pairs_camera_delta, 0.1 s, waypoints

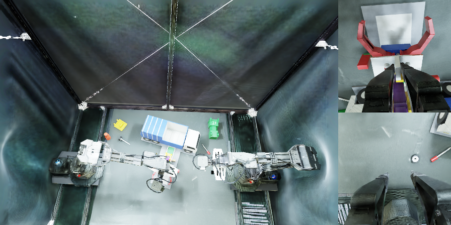R 224 293 1053, -21 43 88, 3 -90 44, 32. L -26 322 1132, -1 40 92, -95 -29 11, 8. Camera 1257, 3 -44 -90

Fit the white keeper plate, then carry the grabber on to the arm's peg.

R: position x=+0 y=+0 z=+0 rotation rx=+0.2 ry=-0.3 rz=-0.2 grip=-1 | L: position x=+5 y=-16 z=+8 rotation rx=+0.0 ry=-0.3 rz=-0.2 grip=-8
